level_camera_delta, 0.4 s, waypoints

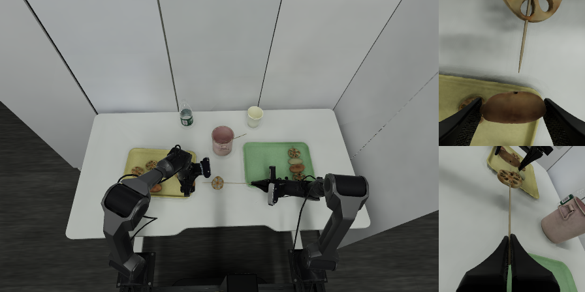R 157 967 392, -87 40 29, 0 -59 81, 1. L -104 974 399, 6 100 2, 7 2 -100, 71. Camera 1034, 1 86 50, 100 -2 0

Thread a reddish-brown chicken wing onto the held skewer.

R500500500500500500499 L504499502499499501498
